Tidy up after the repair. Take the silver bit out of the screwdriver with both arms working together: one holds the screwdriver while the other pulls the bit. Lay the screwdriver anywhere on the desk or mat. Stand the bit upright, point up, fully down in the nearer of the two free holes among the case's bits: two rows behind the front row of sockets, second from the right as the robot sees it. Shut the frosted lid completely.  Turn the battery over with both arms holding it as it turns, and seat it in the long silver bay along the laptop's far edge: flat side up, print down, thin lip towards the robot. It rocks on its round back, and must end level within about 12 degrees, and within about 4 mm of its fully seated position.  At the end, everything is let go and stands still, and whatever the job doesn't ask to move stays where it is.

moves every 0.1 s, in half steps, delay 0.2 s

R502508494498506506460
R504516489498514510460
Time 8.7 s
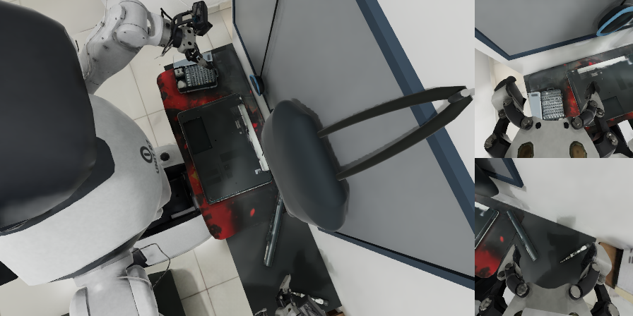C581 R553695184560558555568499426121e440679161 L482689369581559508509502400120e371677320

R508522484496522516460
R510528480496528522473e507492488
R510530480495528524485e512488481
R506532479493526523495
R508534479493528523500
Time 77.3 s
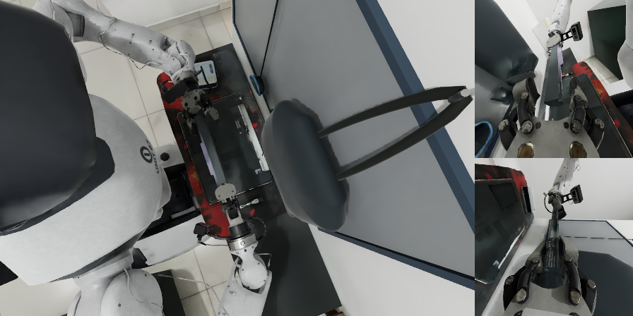C581 R491684259465501594499400500022e482642141 L477684299539500408415539465062e382651371

L497496497512502518500
L498488495526500510500e507436537
L496486494534500513500e509418544
L492484493538502513500
L495482492536502512500
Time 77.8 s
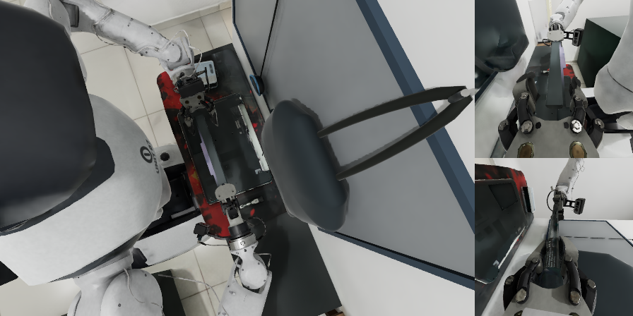C581 R491684259465501594499400500022e482642141 L478684298539517409408505462062e383645375

L499482485537500510500
L504480478537500510500
L511482455527502508500
L519484441514502501500
L519486441506502500500
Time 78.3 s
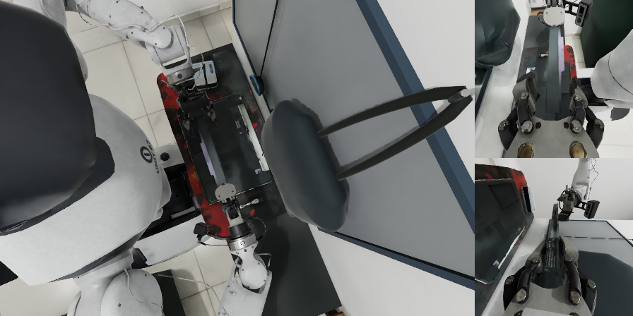C581 R491684259465501594499400500022e482642141 L478681295535550421407505462062e386635380

L511492466
L508492473503502499500
L508498473
L508494469502500501500
L508496475
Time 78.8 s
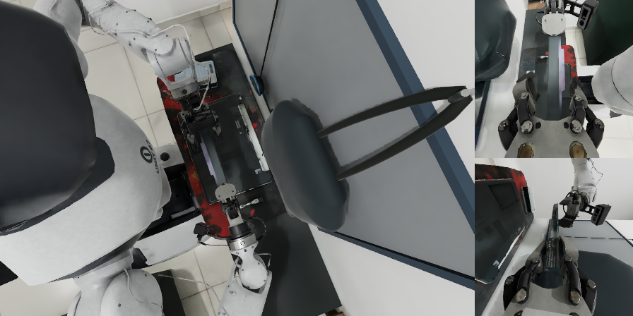C581 R491684259465501594499400500022e482642141 L481680286534555424407507463062e394646378

L505496481503502499500
L504498484
L505498487
L505498487
L504498489502500501500
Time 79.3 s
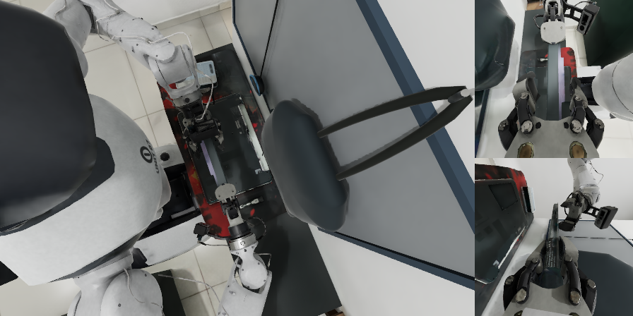C581 R491684259465501594499400500022e482642141 L483680281534556425407507464062e399651376

L504500489
L501498492
hold
hold
hold
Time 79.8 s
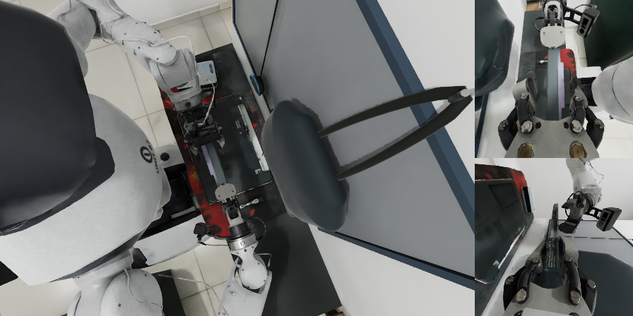C581 R491684259465501594499400500022e482642141 L484679278533557425407507464062e402654374

L501508498502500501495
L502514494502500501495
L502510494
L501510496
L501512496
L500512496
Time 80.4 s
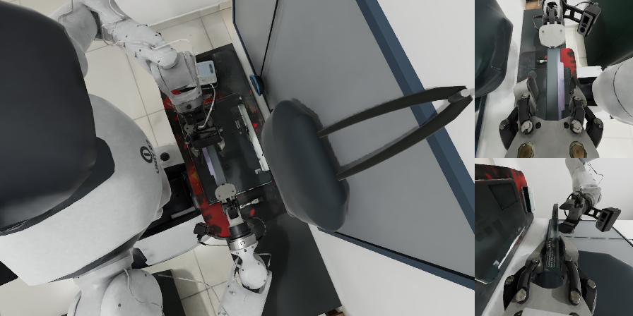C581 R491684259465501594499400500022e482642141 L484681277533558425407507464059e402655374

L498512495
L500512496
L500514494
L500508496500500500460
L499504497497500501460
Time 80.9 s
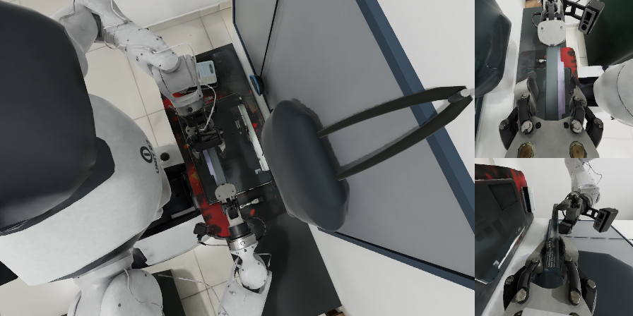C581 R491684259465501594499400500022e482642141 L484683276533558425407507464059e402656373

L498502499498500499460
L498502499500500500465
L498500499500500500465
L499500502500500500465
hold
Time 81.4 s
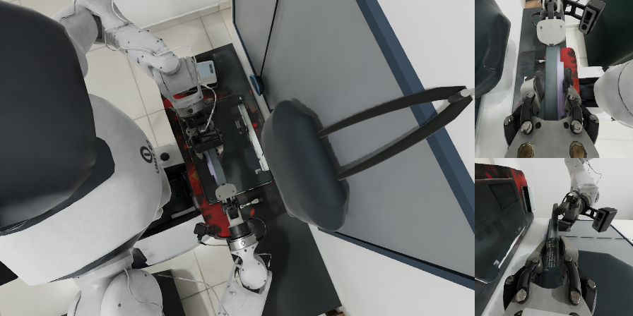C581 R491684259465501594499400500022e482642141 L484684276534557425407507464036e402656372

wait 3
R500500500500498500540
R500500500500498500540
R503500499500500500534
R503502497500502500514
R503502499
hold
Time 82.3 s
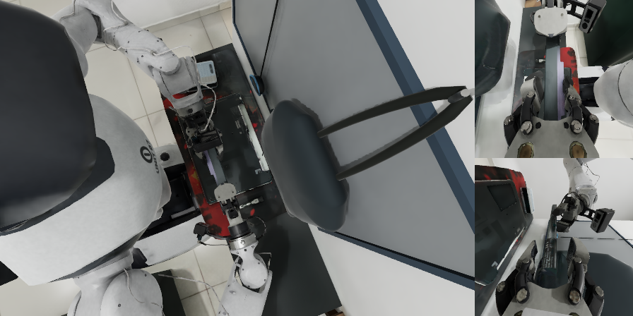C581 R490684259464500593499400499060e482642141 L484684276533557425407507464036e402656372

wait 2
R507502481
R514502463
R520504443
R523502434
R520502448
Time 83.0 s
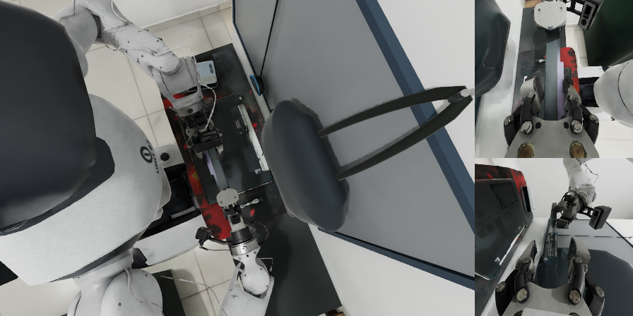C581 R492684256465499594499400499061e482640140 L484684276533557425407507464036e402656372

R522502448 L510512508
R524500438 L519524516501500496490
R521504446 L519524516
R519504450 L524530522501500496490
R520500443 L533540530502500494490
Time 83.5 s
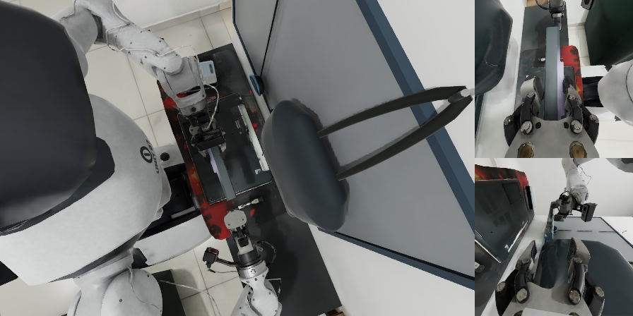C581 R498684240465499594499400499061e480633137 L487687278535557426407509464036e402657372

R523504447 L533542532
R512502475 L533540530501500496490
R502500494 L539544532501500492490
L533540530
L532540529501498496490
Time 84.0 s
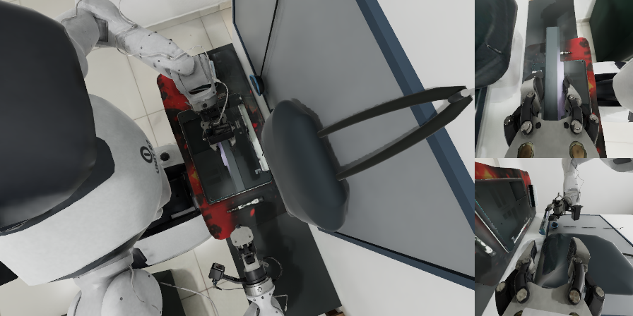C581 R502684230465500594499400500061e479630136 L495696285537556426408514464036e403659371

L536544533502500494490
L533540532501498496490
L535538531502498494490e523496502
L539542532503500493490e528494505
L536540533504500495490
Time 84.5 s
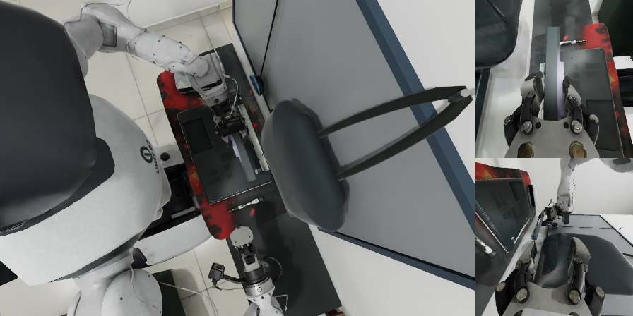C581 R502684230465500594499400500061e479630136 L503706293541555427409519464036e405661368

L535542531501500496490
L537544527501500496490
L529538524
L522532515501498498490e526492504
L519532512e526490504
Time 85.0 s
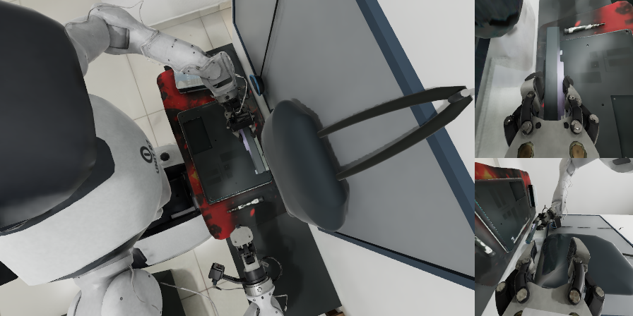C581 R502684230465500594499400500061e479630136 L512717301543555429410524464036e411662368

L514534514
L512522509
L510514502
L510516502
L508516501e518494503
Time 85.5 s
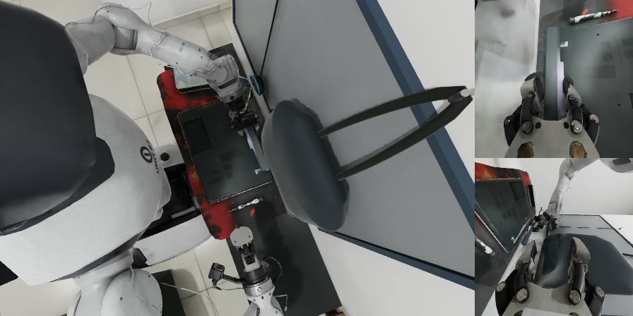C581 R502684230465500594499400500061e479630136 L515724304544555429410525464036e416662367

L506512500e518490505
L506510502
L506512507
L506510502
L506508500
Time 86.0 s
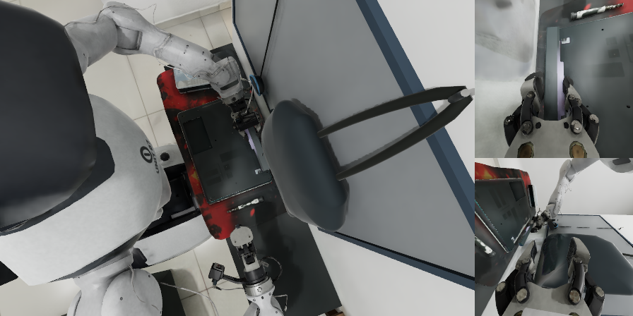C581 R502684230465500594499400500061e479630136 L517727304544555429410525464036e419661367

L504504500
hold
hold
hold
L498502499499498504490
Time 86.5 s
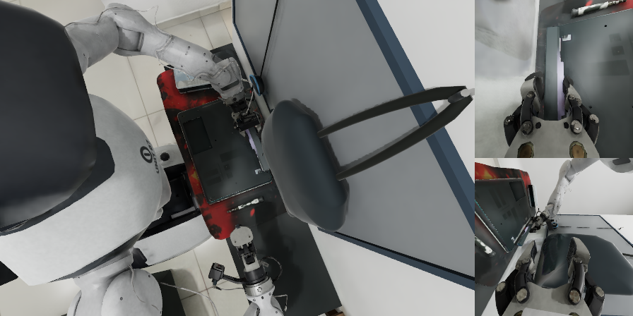C581 R502684230465500594499400500061e479630136 L517729305544555429410525464036e420662366

L496506500496496505490
L496510500
L496514500
L496510499
L496510499
L496512499e507494503
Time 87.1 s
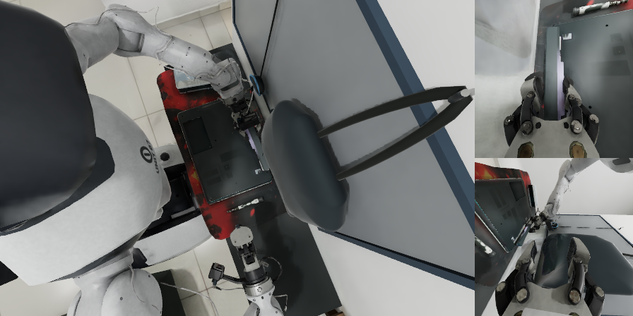C581 R502684230465500594499400500061e479630136 L517730305544555429410523462036e420662366

L496514499e509494504
L497510501
L499506502
L499508502
L498508499
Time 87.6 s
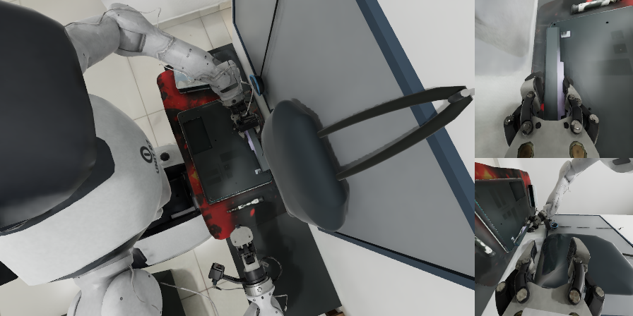C581 R502684230465500594499400500061e479630136 L516733304544554429410523462036e421662366

L498508499
L498506499
L496504499
L496504499
L496504500
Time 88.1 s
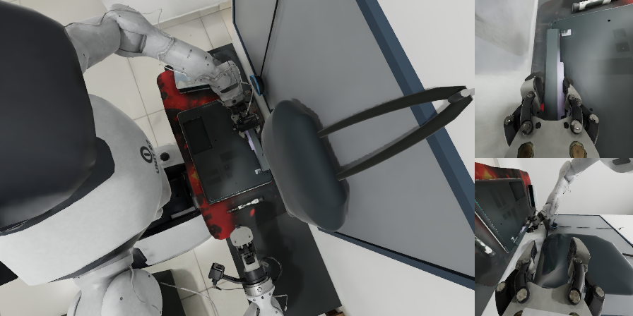C581 R502684230465500594499400500061e479630136 L517734304545554429411523461036e421662366

L497504501
L497504501
hold
hold
L500500500
hold
hold
hold
L500500500500500500514
L500500500500500500511
L500500500500500500509
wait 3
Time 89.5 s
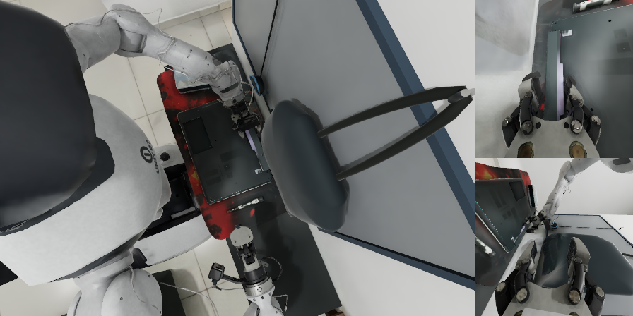C581 R502684230465500594499400500061e479630136 L517733305545554429411523461045e421662366

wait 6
L500500500
L504500501
L504500501500500500487
L502500501500500500487
L502500501500500500491
hold
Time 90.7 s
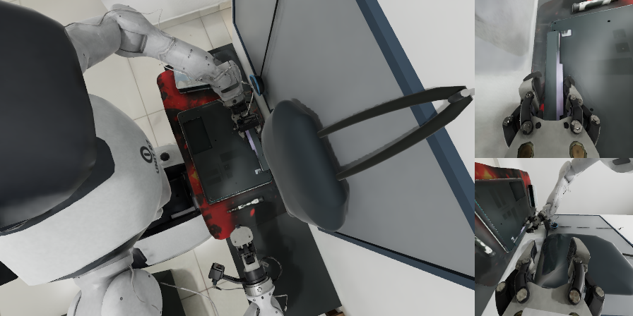C581 R502684230465500594499400500061e479630136 L517733304544554428410522462041e421662366

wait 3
L499502502
L497502501
L496500500
L496500499
L496502500
L496502500
L496502500
L496502500500500500511
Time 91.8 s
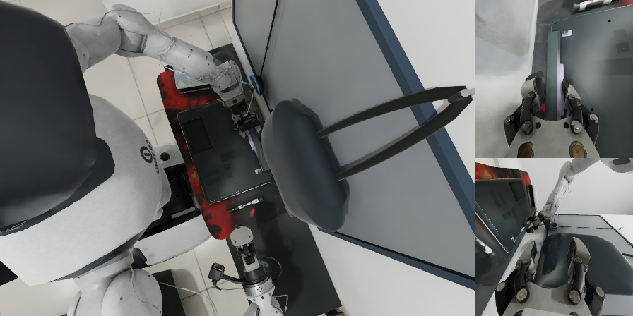C581 R502684230465500594499400500061e479630136 L517733304544554429410523462035e421662366

L496502500500500500511
L498500499500500500508
hold
hold
hold
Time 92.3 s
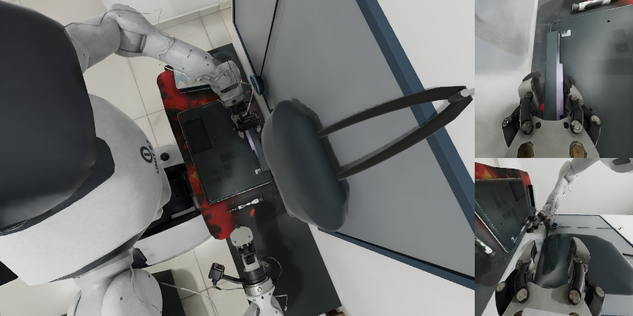C581 R502684230465500594499400500061e479630136 L517733304544554429411523462044e421662366

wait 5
L500500500500500500487
L500500500500500500487
L500500500500498500491
hold
L496500499
